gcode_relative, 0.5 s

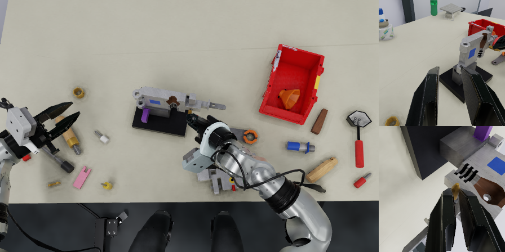R 347 7 104, 54 57 -62, 7 70 71, 7. L 321 247 183, 69 -71 -12, -72 -70 0, 22. Camera 137 -6 823, 26 2 -97, 8 -100 0

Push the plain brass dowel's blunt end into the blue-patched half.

T1 G91 G1 X3.7 Y-0.6 Z0.0 A0.0 B-0.1 C-0.2 S0.0
T2 G91 G1 X0.0 Y0.0 Z0.0 A0.0 B0.0 C0.0 S22.8
